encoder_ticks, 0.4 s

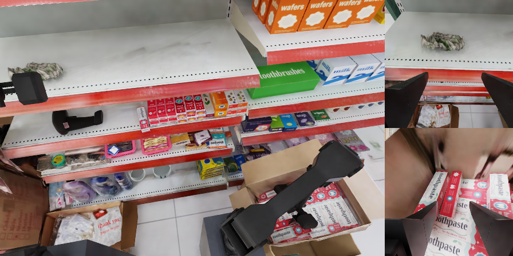R joints -68 164 84 -33 14 -158, 71 -510 -260, -36 26 -90, 93 10 -34, 51. L joints 1 70 74 -43 1 0, 354 231 289, 78 0 -63, 0 -100 1, 86. Camera -57 -113 619, 58 -9 -81, -17 -99 -1
1277,3912,3004,1675,2204,249,51,2056,2839,2890,1555,2058,2046,86

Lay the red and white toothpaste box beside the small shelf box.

1272,3932,3027,1672,2206,244,52,2056,2839,2890,1555,2058,2046,86
